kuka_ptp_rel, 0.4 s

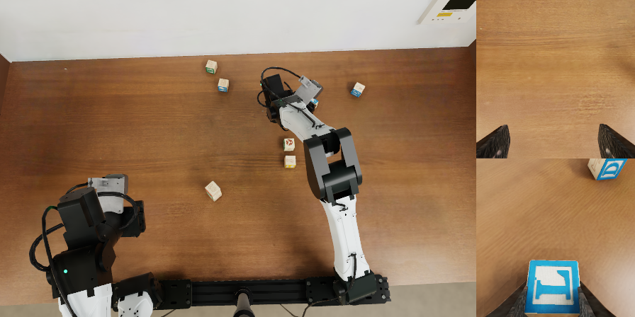R joints 16 145 107 -29 50 53, 551 -217 23, 45 -67 -59, -77 -63 13, 30. L joints 12 44 47 -60 7 11, 201 276 204, 56 0 -83, 1 -100 1, 65. Camera 57 22 929, 33 -1 -94, -3 -100 0

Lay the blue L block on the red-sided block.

R: PTP_REL {A1 3.23, A2 -5.11, A3 1.32, A4 -12.74, A5 -5.09, A6 7.31}
R: GRIP(0.0)
L: GRIP(65.9)
